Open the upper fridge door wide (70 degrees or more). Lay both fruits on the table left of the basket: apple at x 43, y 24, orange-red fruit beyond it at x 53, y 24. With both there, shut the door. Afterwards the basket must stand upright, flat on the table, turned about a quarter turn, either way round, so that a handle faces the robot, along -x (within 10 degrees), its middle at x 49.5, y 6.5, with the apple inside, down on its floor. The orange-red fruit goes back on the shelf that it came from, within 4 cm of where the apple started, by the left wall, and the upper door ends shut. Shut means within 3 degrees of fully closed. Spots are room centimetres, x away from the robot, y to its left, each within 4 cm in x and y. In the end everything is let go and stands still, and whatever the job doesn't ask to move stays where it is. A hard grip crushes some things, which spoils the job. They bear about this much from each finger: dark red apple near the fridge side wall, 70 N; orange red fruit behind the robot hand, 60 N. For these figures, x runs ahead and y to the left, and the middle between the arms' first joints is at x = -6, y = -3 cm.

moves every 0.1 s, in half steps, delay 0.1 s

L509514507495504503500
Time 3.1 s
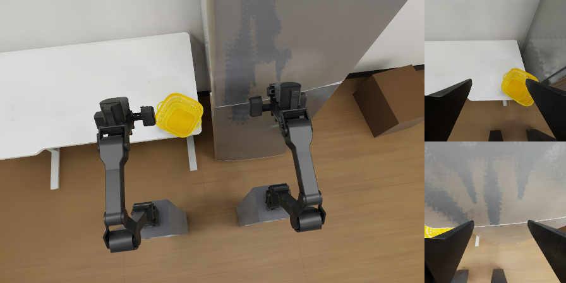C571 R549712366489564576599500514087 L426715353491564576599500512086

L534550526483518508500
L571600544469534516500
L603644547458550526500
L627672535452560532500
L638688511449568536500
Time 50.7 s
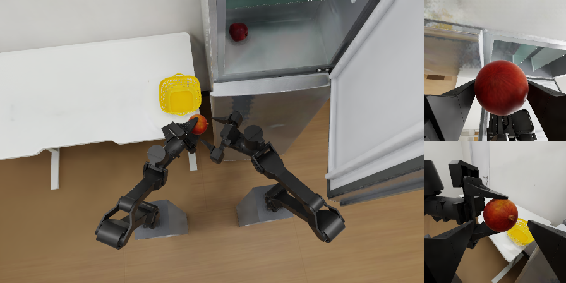C571 R493721338414521547547491588086 L488724344569490572483402503066

R573440560494532500500
R571442557494530498500
R571442557494530498500
R569440557494530500500
R569442557494530500500
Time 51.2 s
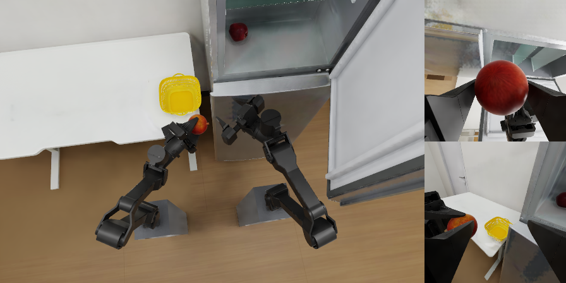C571 R509708351428523565566494575086 L488724344569490572483402503066

R571442557494528500500
R571442557494528500500
R571442557496528501500
R569440557495526503500
R569440557495524503500
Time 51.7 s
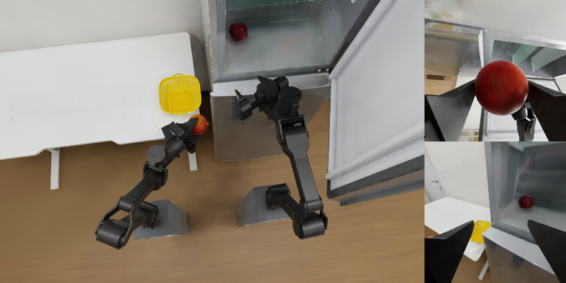C571 R528692368448527581584498555086 L488724344569490572483402503066

R542466535496514501500
R514488510
hold
hold
hold
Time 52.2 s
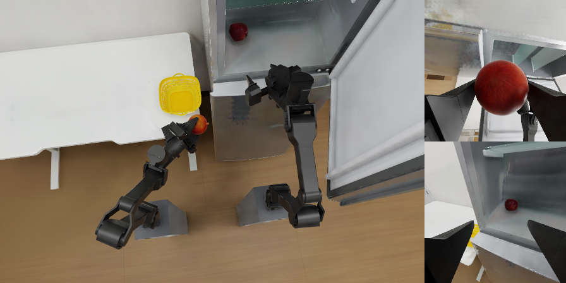C571 R535687374455529584588500547086 L488724344569490572483402503066

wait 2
L499500504
L498502514500498506500
L494506529501494513500
L492512545503490519500
L487518561501488525500
L480520573502486532500
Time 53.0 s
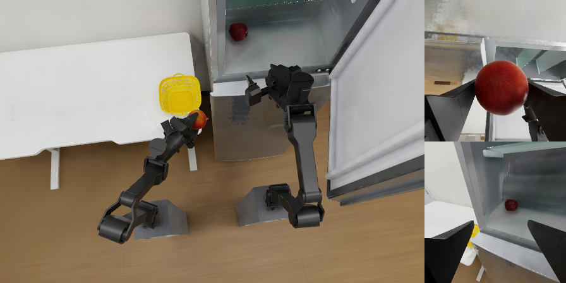C571 R535687374455529585588500547086 L487726351566496575492400502066

L473526582503486536500
L467534590501486540500
L459538597498486543500
L450546598497488547500
L439552599497490549500
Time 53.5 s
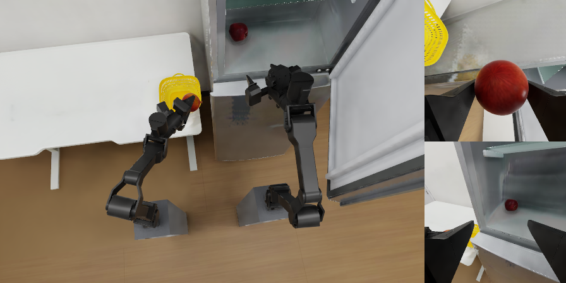C571 R535687374455529585588500547086 L478734373556517581525403503066

L432560597494492550500
L423564593492494552500
L413570588490498551500
L407574580489502549500
L404578569487504548500
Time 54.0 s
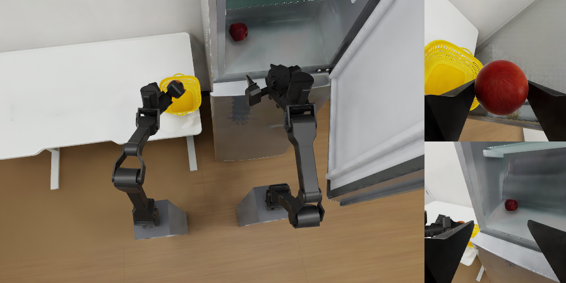C571 R535687374455529584588500547086 L459751396540543581564423509066

L403580558485506546500
L399580549484508543500
L401580537483512539500
L404578525482514534500
L410574517483514531500
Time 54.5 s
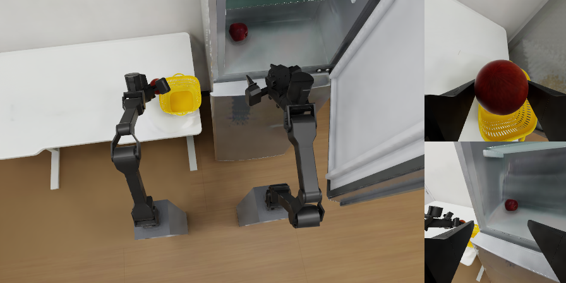C571 R535687374455529584588500547086 L435772408527566570587453510066

L419568509485514525500
L427562503484514520500
L435556496486512519500
L445546495489512516500
L456538494490510512500
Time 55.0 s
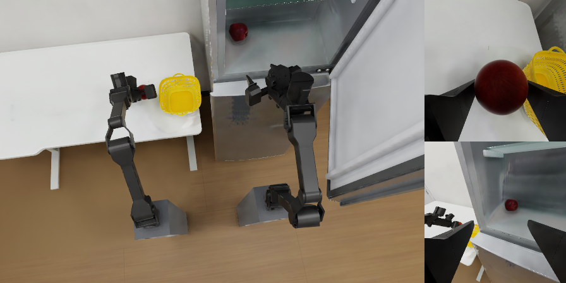C571 R535687374455529584588500547086 L416788408522579558596471504066

L470526496494508507500
L482514497497504503500
L494504498
hold
hold
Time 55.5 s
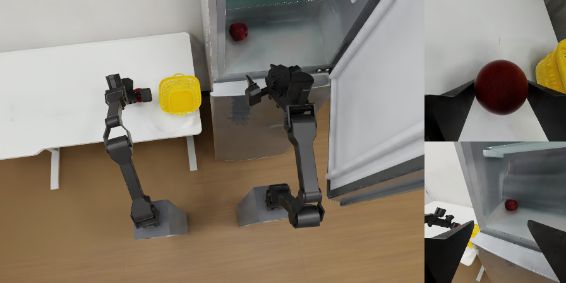C571 R535687374455529584588500547086 L411793407521582554597475500066

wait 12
L502502501
L504504501
L506510500
L508508500
L506510500
L506512500
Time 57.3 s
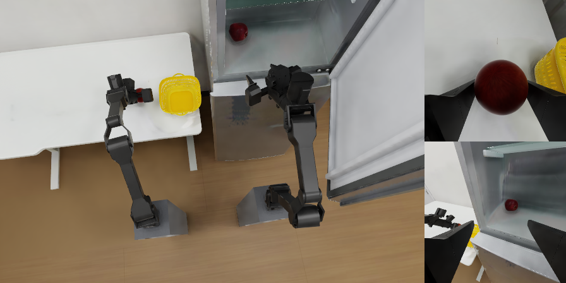C571 R535687374455529584588500547086 L412794408521581554597475499066

L506510500
L506510500
L506508500
L507512498
L506510500
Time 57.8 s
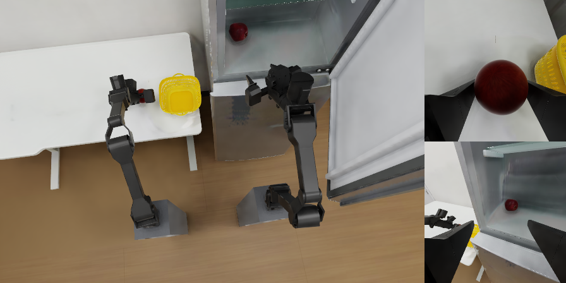C571 R535687374455529584588500547086 L414796408521581554597475499066

L506510502
L508510500
L506508500
L504510499
L506508502
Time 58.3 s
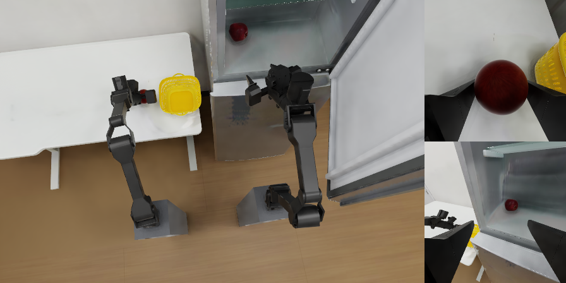C571 R535687374455529584588500547086 L415797408521581554597475499066

L506510500
L504512499
L502514499
L501512498
L501510498
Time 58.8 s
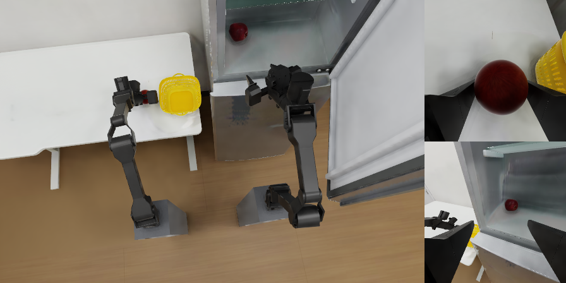C571 R535687374455529584588500547086 L416799408521581554597475499066

L501512498
L501512498
L501514498
L501514498
L501514498
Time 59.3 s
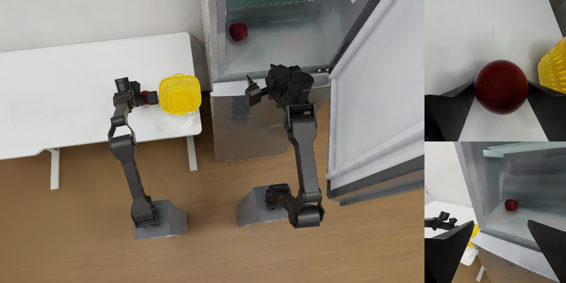C571 R535687374455529584588500547086 L416801408521581554597475499066

L501516496
L500500500500500500500
L500500500
L499506498
L501506498
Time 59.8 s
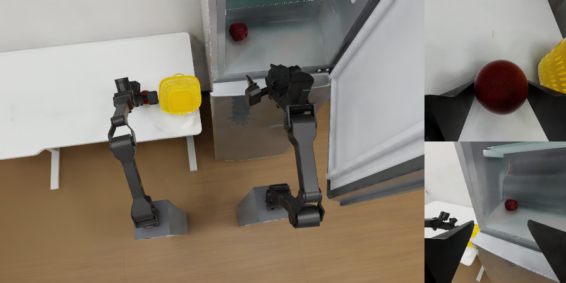C571 R535687374455529584588500547086 L416801409521581555597475499066

L501506498498500499520
L501506498498500499520
L499506498500500500512
L499506498
L501506498
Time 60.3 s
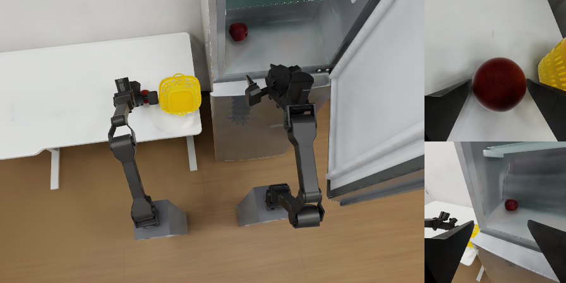C571 R535687374455529584588500547086 L416801409521581555597475499087

hold
hold
hold
L489462472
L482426445
L466410435499502504500
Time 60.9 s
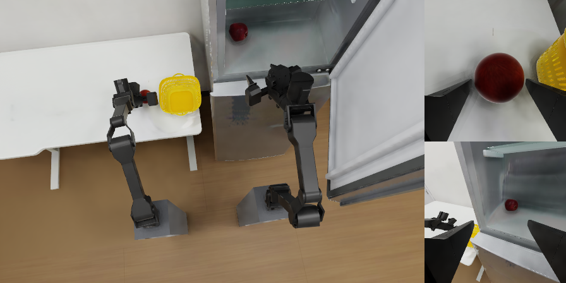C571 R535687374455529584588500547086 L416800406521581554597475499086

L455414436498504508500
L446424433495504511500
L441422436495506511500
L441422436495506511500
L439422435495506511500
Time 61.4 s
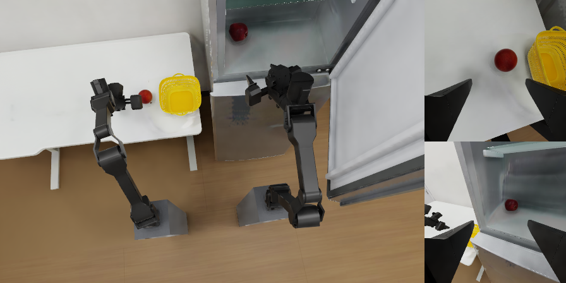C571 R535687374455529584588500547086 L403776390518584552598481496086

L438420437494506513500
L440420438494506513500
L440420438496506513500
L440422438495506511500
L438422437495506511500
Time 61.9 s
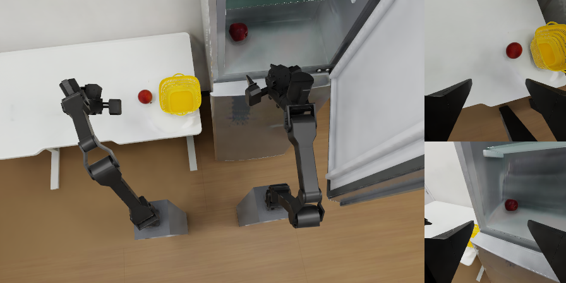C571 R535687374455529584588500547086 L387755375513587548599491491086

L438420437496506513500
L463454461498504508500
L489484487
hold
hold
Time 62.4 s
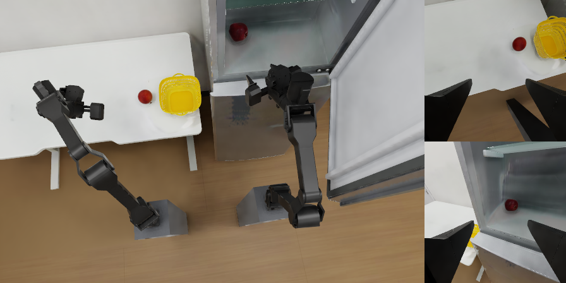C571 R535687374455529584588500547086 L378743365509589546599496487086

hold
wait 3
R499502510
R497504532
R495506563
R491514591498498499500
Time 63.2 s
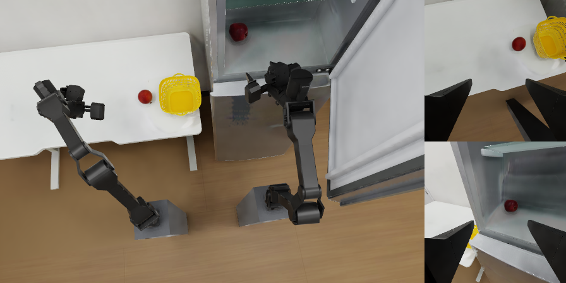C571 R535687378455529584588500547086 L378744365509589545599496487086

R491524616497498497500
R490538628497498497500
R489552632497498497500
R489564630496496499500
R490566618
